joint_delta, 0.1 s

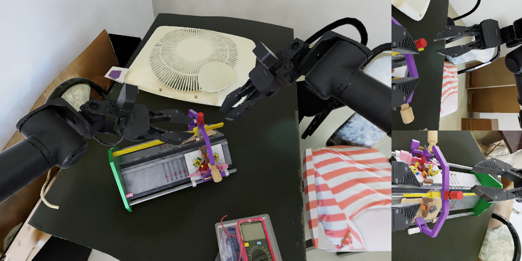R joints -87 -38 82 -65 -42 13 79, 568 -77 219, -12 69 -71, 98 19 2, 25. L joints -102 53 -114 -89 69 -9 -48, 507 51 244, 8 -90 -42, -99 0 -17, 39. Camera 142 78 750, 57 -8 -82, -13 -99 0

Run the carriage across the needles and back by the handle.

R500500500500500500500501 L486493509482426498477501
